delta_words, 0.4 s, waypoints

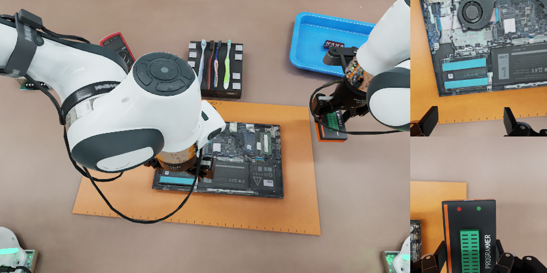R 333 614 347, -1 100 0, 100 1 -3, 67. L -57 591 186, -2 100 -3, 98 2 -20, 87. Camera 709, 0 90 43, 100 0 0

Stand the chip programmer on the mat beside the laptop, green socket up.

R left 107 up 1 near 78 ccw 31 close 41 L left 132 up 3 away 55 tipaway 2 cw 14 tipright 1 open 1
